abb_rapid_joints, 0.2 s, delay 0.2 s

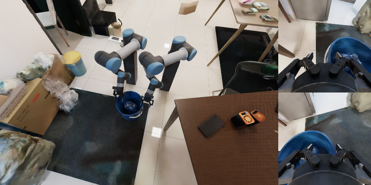R joints -201 -10 124 -244 -76 -3, 522 -242 -390, 66 1 -75, -17 -97 -16, 85. L joints -223 -10 118 -238 -71 -35, 531 45 -396, 67 -18 -72, -9 -98 16, 85. Camera 1096 117 830, -50 -12 -86, -23 97 0
T_ROB_R: MoveAbsJ [-201.3,-9.6,124.2,-243.7,-75.5,-2.8], vmax, fine, tool0;
T_ROB_R: g_MoveTo 84.9;
T_ROB_L: MoveAbsJ [-223.3,-9.9,117.5,-238.2,-70.6,-34.7], vmax, fine, tool0;
T_ROB_L: g_MoveTo 85.0;

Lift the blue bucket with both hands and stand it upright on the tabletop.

T_ROB_R: MoveAbsJ [-207.0,-6.1,124.7,-249.2,-69.2,-8.2], vmax, fine, tool0;
T_ROB_R: g_MoveTo 85.0;
T_ROB_L: MoveAbsJ [-226.2,-9.9,117.1,-237.5,-68.3,-37.4], vmax, fine, tool0;
